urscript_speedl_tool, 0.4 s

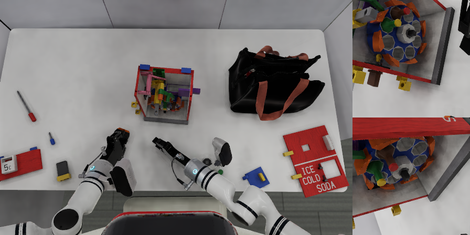R -57 811 126, -70 45 55, 27 88 -38, 24. L -172 802 143, 18 68 71, 15 70 -70, 27. Camera 866, 0 97 25, 100 0 0

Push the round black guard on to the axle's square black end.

speedl(in_tool([0.000, 0.000, 0.000, 0.00, 0.00, 0.00]), a=5) # right
rq_move(153) # right
speedl(in_tool([0.067, -0.008, 0.018, 0.05, 0.23, 0.66]), a=5) # left
rq_move(255) # left
